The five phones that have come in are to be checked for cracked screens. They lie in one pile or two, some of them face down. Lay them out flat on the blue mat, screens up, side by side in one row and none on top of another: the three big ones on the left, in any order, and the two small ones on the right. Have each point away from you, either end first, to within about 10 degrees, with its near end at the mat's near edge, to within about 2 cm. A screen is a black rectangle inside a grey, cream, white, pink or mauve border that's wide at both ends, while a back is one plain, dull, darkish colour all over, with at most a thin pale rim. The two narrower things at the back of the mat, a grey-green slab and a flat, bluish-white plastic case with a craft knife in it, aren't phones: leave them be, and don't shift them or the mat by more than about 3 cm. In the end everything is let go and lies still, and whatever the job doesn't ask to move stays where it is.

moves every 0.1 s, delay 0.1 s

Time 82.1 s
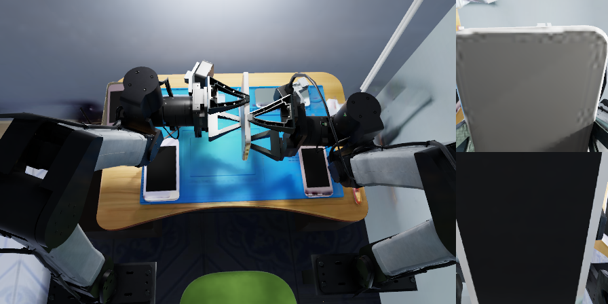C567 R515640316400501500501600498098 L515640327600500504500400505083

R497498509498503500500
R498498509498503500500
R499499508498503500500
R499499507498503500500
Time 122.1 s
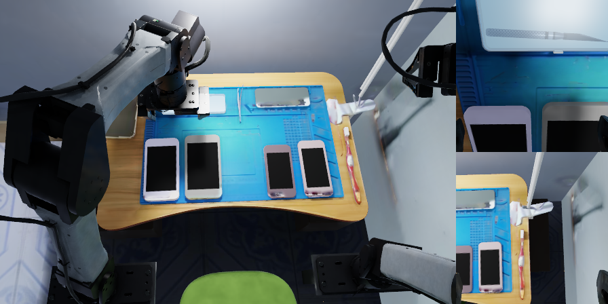C567 R587608325500587549600499503098 L477667338499600501600501507098

L467484515503504499500
L468483517503505499500
L462484519503505499500
L468487516502504499500
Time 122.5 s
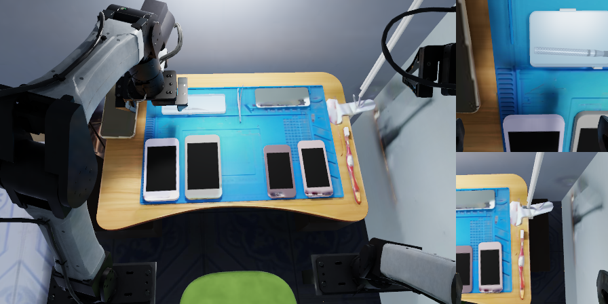C567 R587608325500587549600499503098 L465663344500600503600500507098

L467491514501504499500
L468495513500505500500
L467496514499504500500
L468496514499503500500
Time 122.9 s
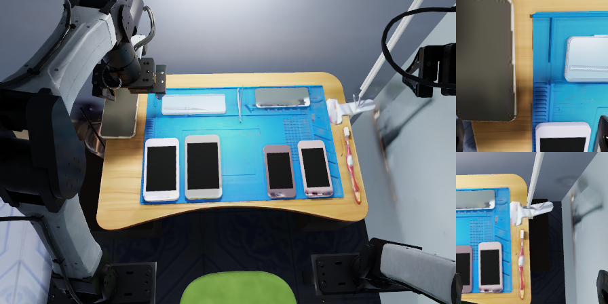C567 R587608325500587549600499503098 L454661349500600504600500506098

L479497509499503500500
L485501506499504500500
L488504504499504500500
L486505506500503499500
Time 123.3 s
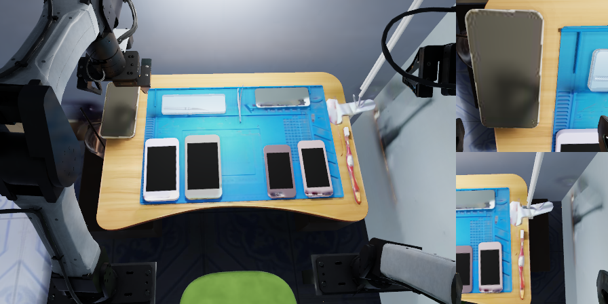C567 R587608325500587549600499503098 L449661351500600504600500505098

L485505508
L487504509
L489503509
L490503510
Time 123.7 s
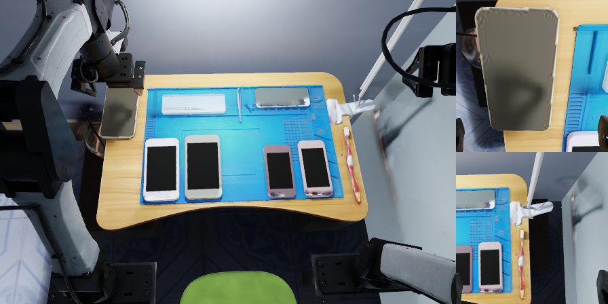C567 R587608325500587549600499503098 L445663351500600501600500505098

L490502511502502500500
L490502511
L492501510
L494500508
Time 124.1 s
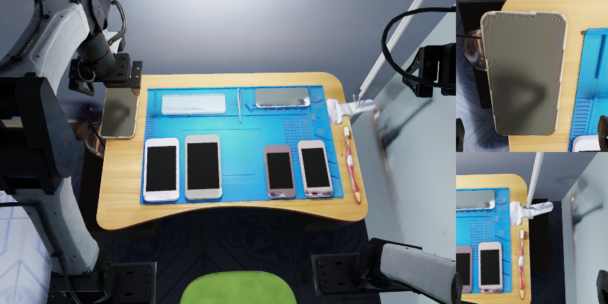C567 R587608325500587549600499503098 L444664352500600501600500504098

L495498507
L495498507
L496499506
L497500504
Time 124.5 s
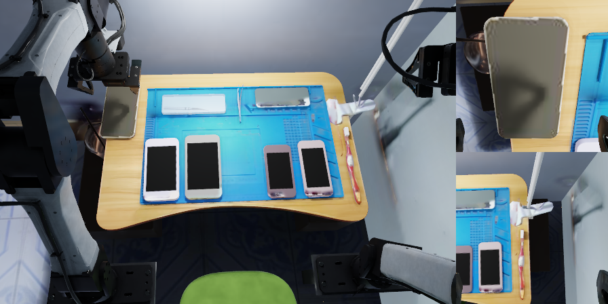C567 R587608325500587549600499503098 L443664353500600502600500504098

L497499504
L497499504
L497499504
L497500504
L497500504
L497500504
L497500504
L497500503
L497500503
L497500503
L497500503
L497500503
L497500503
L498500503
L499499502
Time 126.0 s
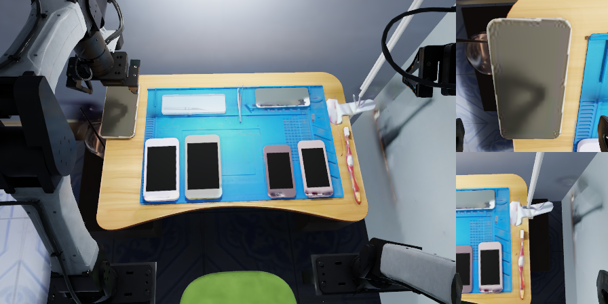C567 R587608325500587549600499503098 L442664353500600502600500503098

L500499502
hold
hold
hold
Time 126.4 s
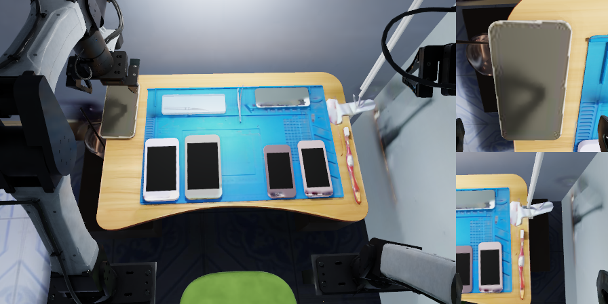C567 R587608325500587549600499503098 L442664353500600503600500503098

hold
L500503500
L500506500
L500508499
L500511498
L500514496
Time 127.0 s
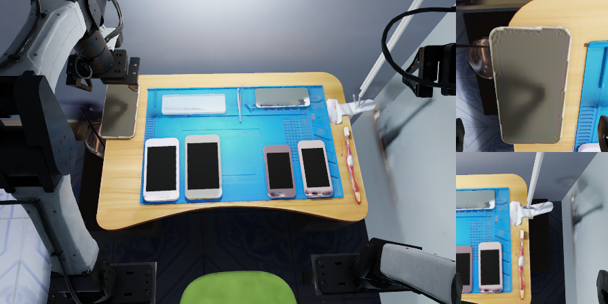C567 R587608325500587549600499503098 L442664355500600505600500503098

L500514495499501500500
L500515495
L500514495
L500512496
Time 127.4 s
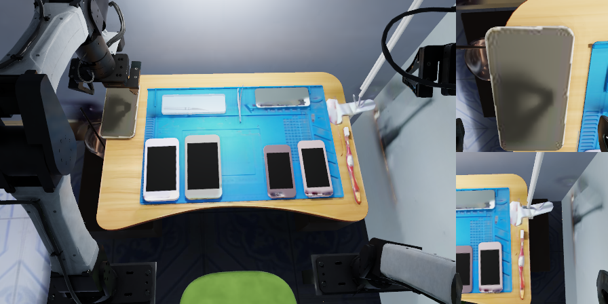C567 R587608325500587549600499503098 L442667354500600504600500502098

L500512497
L500513496
L500512496
L500514495
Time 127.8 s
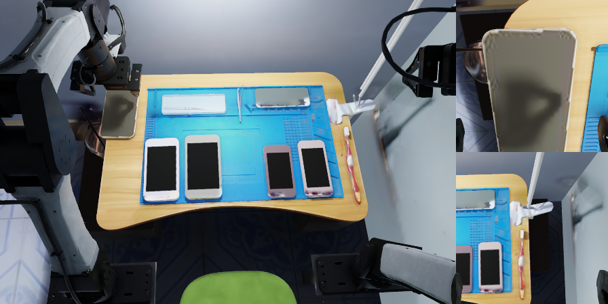C567 R587608325500587549600499503098 L442670354500600505600500502098

L500514495
L500515494
L500515494498501500500
L499515495
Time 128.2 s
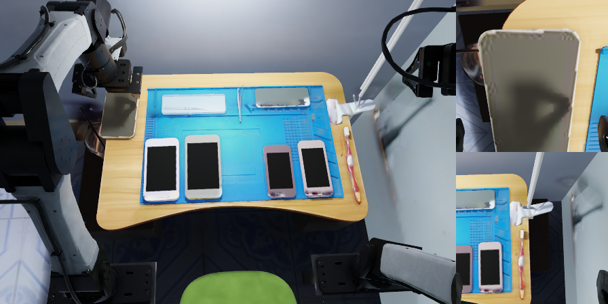C567 R587608325500587549600499503098 L442672354500600505600500502098

L499514495
L500515495
L500515495
L500515494
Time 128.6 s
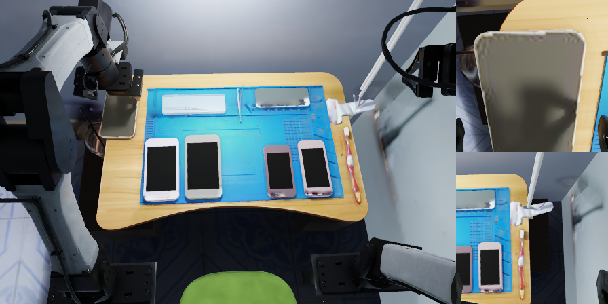C567 R587608325500587549600499503098 L442675355500600506600500501098

L500515494
L500515494
L500513495
L500513495
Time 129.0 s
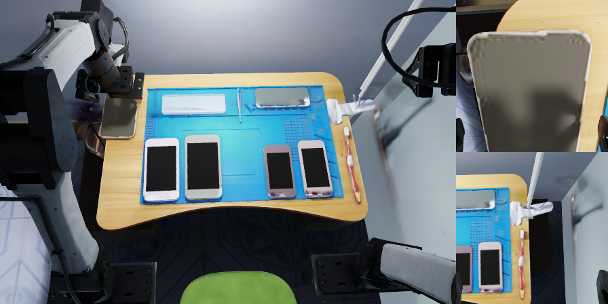C567 R587608325500587549600499503098 L442677354500600505600500501098

L500513494
L500514493
L500514493
L500514493
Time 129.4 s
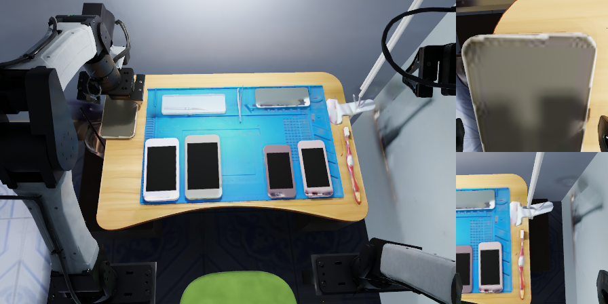C567 R587608325500587549600499503098 L442679355500600506600500501098

L500514494
L500514494
L500515494
L500512493
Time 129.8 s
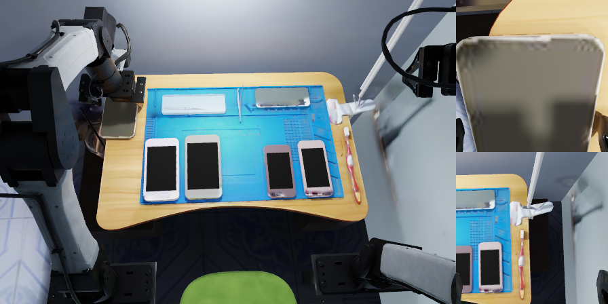C567 R587608325500587549600499503098 L442682355500600506600500501098

L500510493
L500510493
L500500500500500500500
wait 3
R490505500498498507500 L500500500500500500460
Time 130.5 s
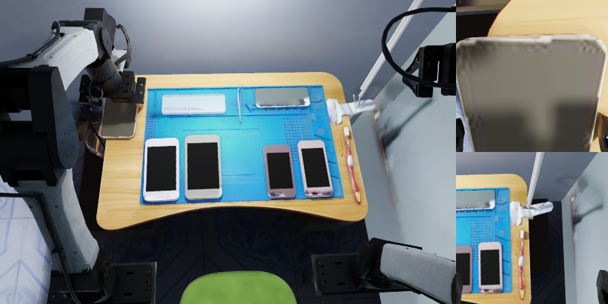C567 R587608325500587549600499503098 L442682355501600506600499501098

R481510499496497514500 L500500500500500500460
R472515498495496520500 L501485499500500500460
R469520497493496523500 L501470499500500499460
R476515498494497518500 L501471500500500499460
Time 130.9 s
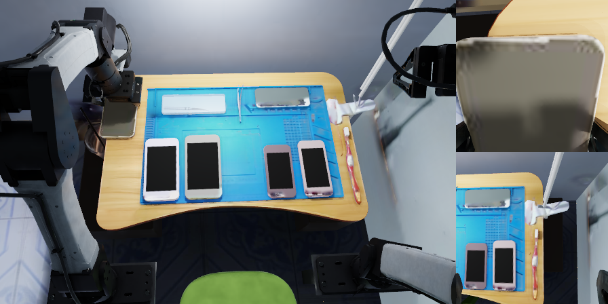C567 R581611324486588546599513507098 L442680355501600506600499501082

R477512499495498517500 L512468494500500493490
R475511499495498519500 L523467486499500486490
R479512499495498516500 L524468485499500486490
R476512499494497518500 L531463486501500482490
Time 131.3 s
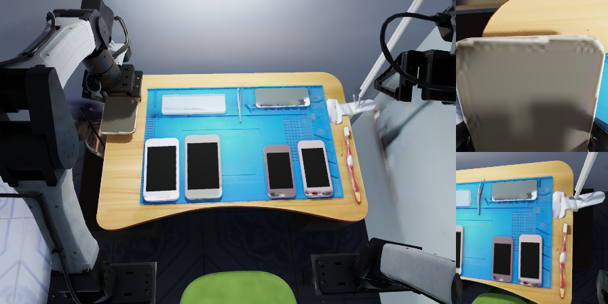C567 R575615323471586541596528509098 L446676354509600503600491501082

R472512500495497520500 L538461487503500478490
R478511500495498517500 L533467489503500481490
R475512499495497518500 L537469486502499479490
R472510500495497520500 L542472481500499476490
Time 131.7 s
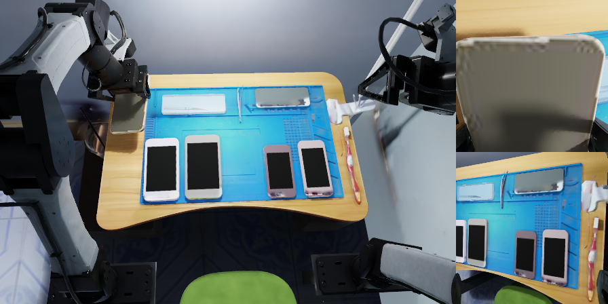C567 R569618323457582537590542510098 L453669353525597505597475500082

R477509500496497517500 L536477482499499480490
R475508499495497518500 L539474481500499478490
R473508500496497520500 L544471482501500475490
R478508499496497517500 L537474484501500479490
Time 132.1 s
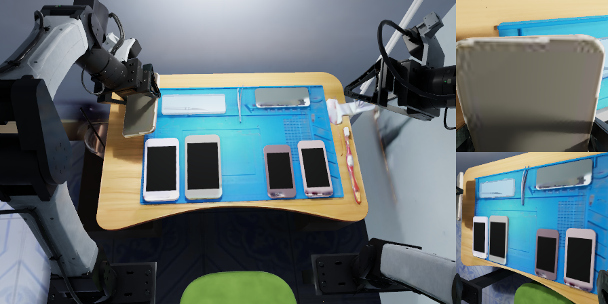C567 R563621323445577533583555510098 L460667349540592504592460502082

R476509499495497518500 L542471485502500477490
R473507500495497520500 L546470484501500474490
R477507499495497517500 L538473485501500479490
R476507499495497519500 L542470486501500476490
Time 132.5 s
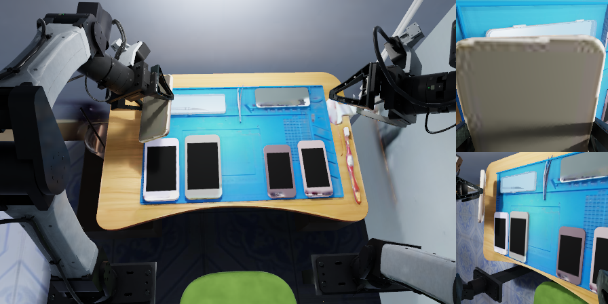C567 R556625322433569528573567510098 L469663345556583503583444503082

R474507500495497521500 L545467485502500474490
R478507499495497517500 L537471487502500478490
R476507499495497519500 L541468485502500475490
R474506501495497521500 L544465486502500472490
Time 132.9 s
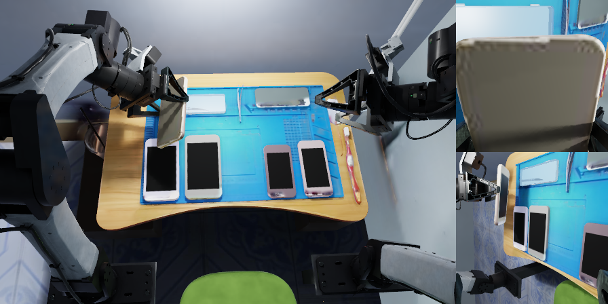C567 R549628322421557523561579510098 L479659341571570502570429504082

R479506500495497517500 L536469487502500477490
R478505500494497519500 L540466487502501475490
R476505502495497521500 L543463487503500472490
R480507500494497517500 L535467488503500476490
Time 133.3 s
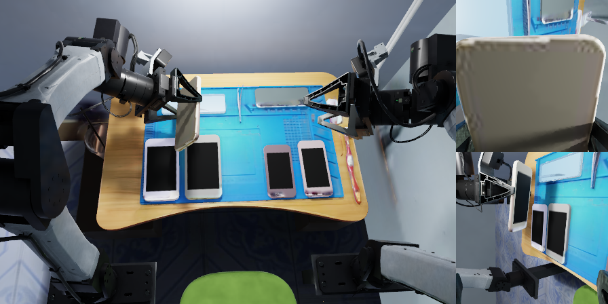C567 R543631321414546520549587508098 L487657338582558503558418505082

R478506501494496519500 L538463487503501474490
R476504503495496521500 L540459489504501471490
R481505502495497517500 L533464489504502476490
R482504502495497517500 L534462488504503475490
